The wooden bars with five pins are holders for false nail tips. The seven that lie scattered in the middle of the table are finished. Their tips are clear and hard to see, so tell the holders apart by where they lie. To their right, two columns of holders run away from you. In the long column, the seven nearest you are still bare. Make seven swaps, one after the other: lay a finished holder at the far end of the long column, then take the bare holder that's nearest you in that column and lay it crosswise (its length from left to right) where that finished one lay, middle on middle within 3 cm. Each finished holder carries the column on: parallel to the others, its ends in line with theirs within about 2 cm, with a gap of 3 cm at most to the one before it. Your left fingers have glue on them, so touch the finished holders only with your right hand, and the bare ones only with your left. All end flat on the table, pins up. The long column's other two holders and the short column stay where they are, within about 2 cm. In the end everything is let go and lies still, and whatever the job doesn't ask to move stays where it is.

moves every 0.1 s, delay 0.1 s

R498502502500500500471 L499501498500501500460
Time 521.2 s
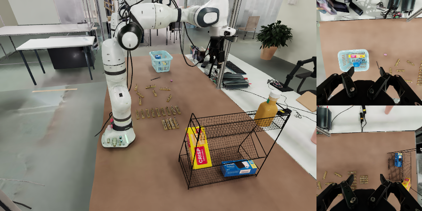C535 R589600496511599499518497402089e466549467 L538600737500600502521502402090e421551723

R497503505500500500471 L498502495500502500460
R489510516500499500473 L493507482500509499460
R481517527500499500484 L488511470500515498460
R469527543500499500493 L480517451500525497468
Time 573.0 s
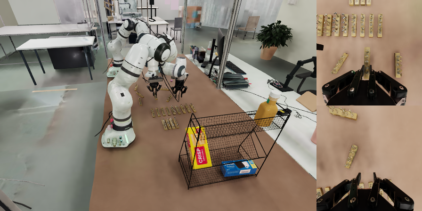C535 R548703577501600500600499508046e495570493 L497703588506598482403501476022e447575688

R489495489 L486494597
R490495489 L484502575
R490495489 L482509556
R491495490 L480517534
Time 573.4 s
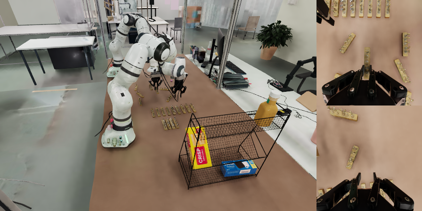C535 R547703577501600500600499507046e495570494 L499704612505598483403501476022e445567700

R491494490 L480523521
R492495490 L483527514
R494495492 L486530510
R497497495 L488527508
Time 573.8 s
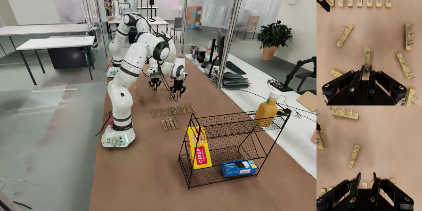C535 R546702576500600500600500506046e493568493 L497709617505598483403500476022e445568701

R498499498 L489522507
L491513506
R500502502 L493506505
R500501503 L493502505
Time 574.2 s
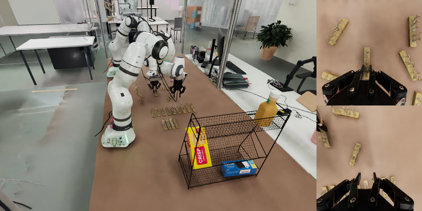C535 R545702574500600500600500505046e492567492 L496716618504598483402500478022e448571699

R501501503 L493500505
R501501503 L493500505
R501502502 L493500505
R501502502 L495500505
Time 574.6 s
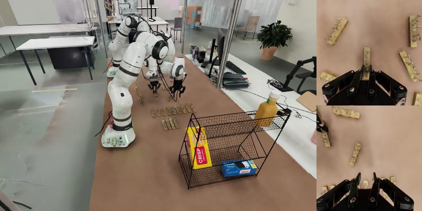C535 R545701574500600500600500506046e492567492 L495716618504598483403500477022e448571698

R501502502 L497498505
R501502502 L497498505
R501502502 L497498504
R501502502 L499498503
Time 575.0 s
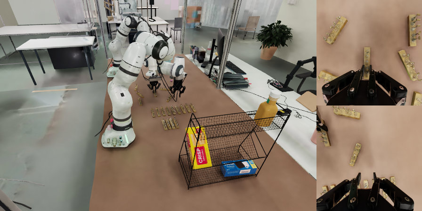C535 R545702574500600500600500506046e492567492 L494717618504598483403500477022e448571699

R501501502 L500498501
R502500503 L501498500
R502500502 L501499499
R502500502 L501499499
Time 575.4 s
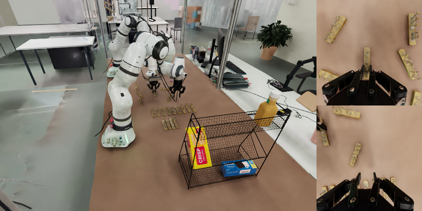C535 R545702574500600500600500506046e493567492 L494716619504599483403500477022e447570699

hold
hold
hold
hold
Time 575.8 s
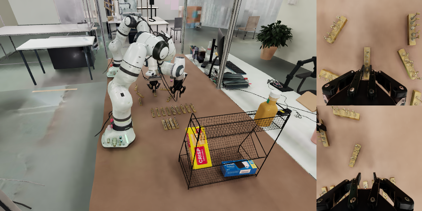C535 R545702575500600500600500506046e493568492 L494716619504599483403500477022e447570699

hold
L500500499500499500514
L500499499500499500512
L500493499500499500512
L500488500500500500505
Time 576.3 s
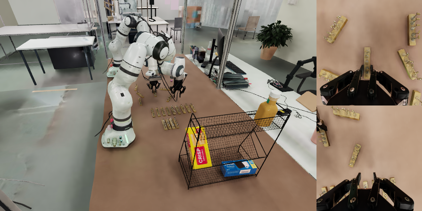C535 R545702575500600500600500506046e493568492 L494716619504599483403500477032e447570699

L500477500
L498468500
L498463506
L500462513
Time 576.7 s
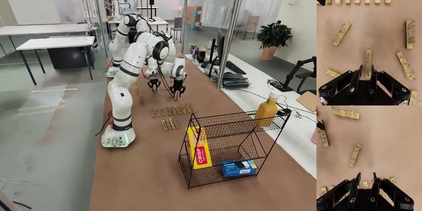C535 R545702575500600500600500506046e493568492 L495710617506598482403501476034e445567700

R498499500 L507471529
R496499501 L514480542501503502500
R486499508 L524490559501503502500
R477500514 L531496569500504503500
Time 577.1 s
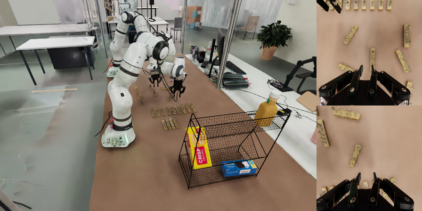C535 R545702576500600501600500507046e493568492 L500701624507598483403502475034e440562706

R459500526 L536498574500504503500
R445501535499503500500 L537498575500504503500
R433501542499504500500 L536498572499504503500
R428501544499505499500 L534497568499505503500
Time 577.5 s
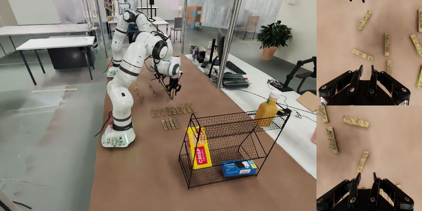C535 R533702584499600501600501508046e490568496 L513700647506598484403502475034e440561715

R428501544498505499500 L529496555499505502500
R430501544498505498500 L525496543499505502500
R433501545498505498500 L516496524498504503500
R435502546498505498500 L509498511498504503500
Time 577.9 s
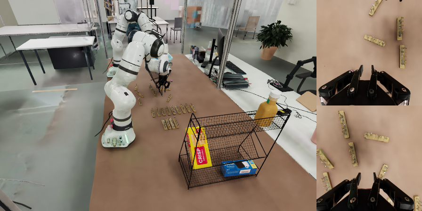C535 R509701599498600501600502507046e484568503 L523700667507599485403503477034e440561723

R436502547498505498500 L503499501497504503500
R436503548498505498500 L500500496497503503500
R436503549498505498500 L499501495497503503500
R436504551498505498500 L499501495497503503500
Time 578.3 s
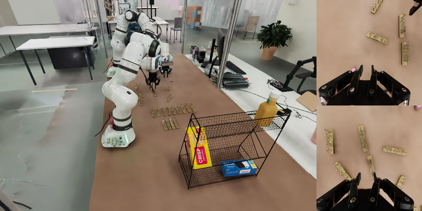C535 R487701613498600501600502505046e478572511 L524699669507599485403503477034e440561724

R436505551498505498500 L499501496497503503500
R436507552498505498500 L499501496497503503500
R438512552499505498500 L501501497498502503500
R441516552499505497500 L502502498498502502500
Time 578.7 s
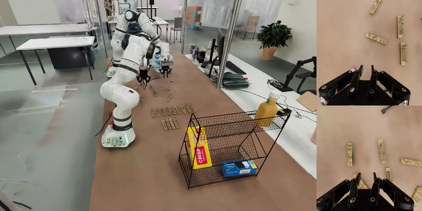C535 R465701627497600501600503503046e472578521 L524699669505599484402502478034e440561724

R452520546499505497500 L502502498
R461522540499505497500 L501502498
R478520529499505497500
R491517520499504497500
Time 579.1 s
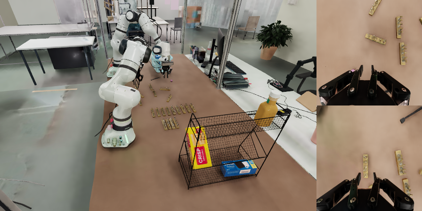C535 R448704638497600501600503502046e466587530 L524699668504598482402500480034e441562725

R501511512499504496500
R505506508499504496500
R505503505499503496500
R504501503499503496500
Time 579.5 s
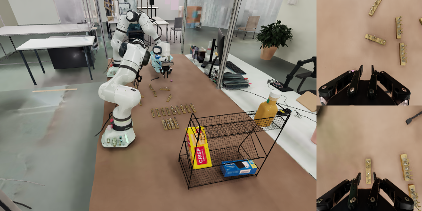C535 R445708642496600500600504501046e464593533 L524700668503598482402500480034e441562726

R503501502499503496500
R503502501499502496500
R502502501499502497500
R501502501
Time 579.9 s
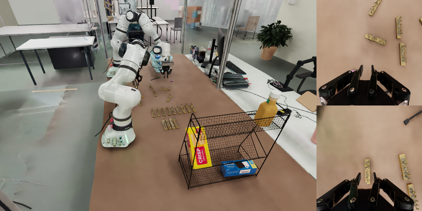C535 R446708643498600500600502500046e463594534 L524700668503598482402500480034e441562726

hold
hold
hold
hold
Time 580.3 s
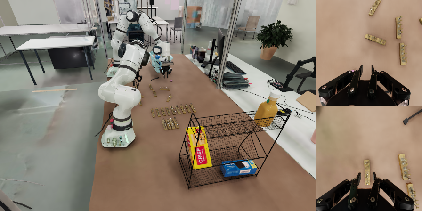C535 R446708643500600499600500498046e462594534 L524700668503598482402500480034e441562726

hold
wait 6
R499507499500498500500
R498515498
R498522498
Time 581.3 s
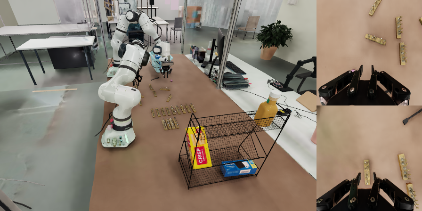C535 R446709643500600499600500498046e462595534 L524699668504598482402500480034e441562725

R498526499
R498522502
R499517505503498500500
R499509507504498500500
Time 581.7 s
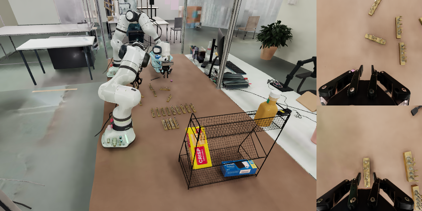C535 R446715640500600496600500499046e463597535 L524699668503598482402500480034e441562725

R500504508504499500500
R499502508503499500500
R500501507503499500500
R500501507503499500500
R499501507503499500500
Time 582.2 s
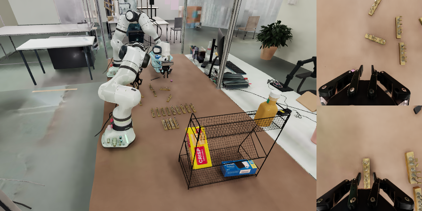C535 R446717641500600497600500500046e463598536 L524699668503598482402500480034e441562725

R499501506503499500500
R499502504
R500501502501499500460
R500501500500499500460
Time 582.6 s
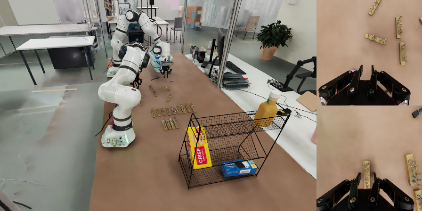C535 R445717642500600500600500500044e462598536 L524699668503598482402500480034e441562725

R500500499500499500460
R500500499500499500467
R501495498500499500477
R501489498500500500478
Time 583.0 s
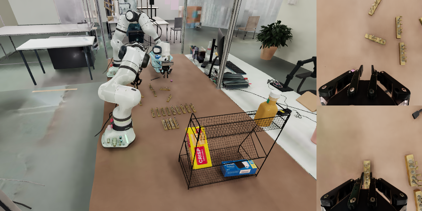C535 R445717643500600500600500500022e462598536 L524699668503598482402500480034e441562725

R501477498500500500478
R501465498
R505457495
R508454489
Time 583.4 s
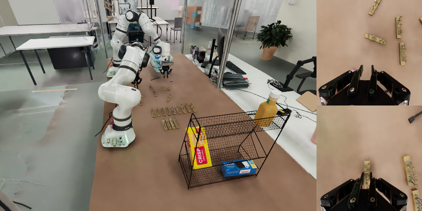C535 R446713644501600502600499501022e462597535 L524699668503598482402500480034e441562725

R522463474497499501490
R534473461496498502490
R551484447495498502490
R562490439496498502490
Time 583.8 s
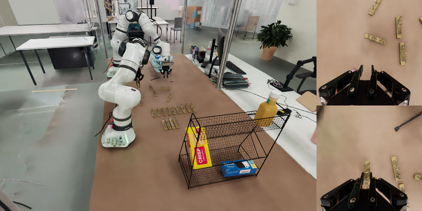C535 R451705644502600504600498502022e464591532 L524699668503598482402500480034e441562725

R567492436497498502490
R567492434498497503490
R565491434499497503490
R563490435499497502490
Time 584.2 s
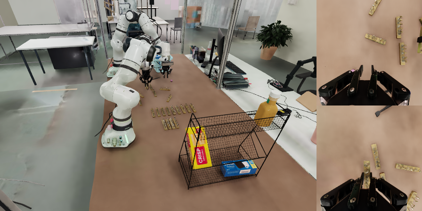C535 R477705629502600500600498504022e474582523 L524699668504598482402500480034e441562725

R562489436500497502490
R560490437500497502490
R560490438500497502490
R560491439500497502490
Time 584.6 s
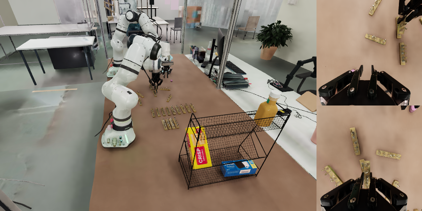C535 R501704614501600500600499507022e482576513 L524699668504598482402500480034e441562725

R560491441500497502490 L499500495
R561491442500497502490 L497500490
R561491444500497502490 L493500473
R562492445501497501490 L489501458
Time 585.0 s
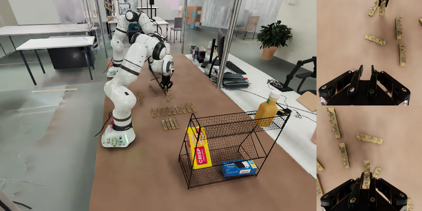C535 R521704600501600499600499510022e488573505 L524699667504598482402500480034e441562725

R562493446501497501490 L485501437
R562493447501497501490 L482502424
R561493448501497502490 L483502416
R562493450501497502490 L484504412
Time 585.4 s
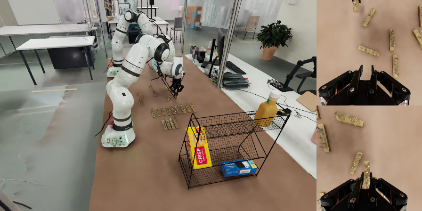C535 R546704582501600499599499513022e495572497 L517699648504598482402500480034e442562717

R564493453501497502490 L486506412
R566495455501497502490 L488509412
R565501458501497502490 L488511413
R563508460500497503490 L489512414
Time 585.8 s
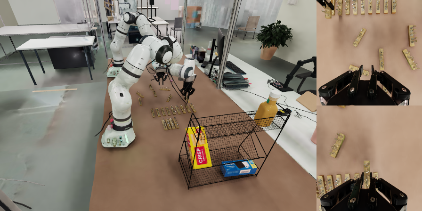C535 R569702566503600500599497516022e500573490 L510697620505598481402502480034e443565705

R552514467500498504490 L489513413502500502500
R544516474500498505490 L489513413503500502500
R527514486500499505490 L490513412503499502500
R515511494500499504490 L491514411503499502500
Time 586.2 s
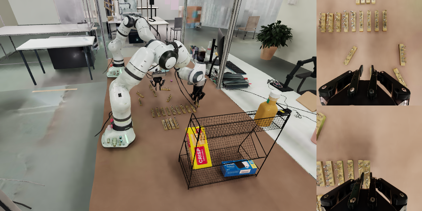C535 R586706555503600500598497519022e507578487 L503697594505598481402501480034e446572692

R504505501500499504490 L492515411
R499501503500500504490 L493517411
R497497502499500503490 L494523412
R496496502499500503490 L496527413
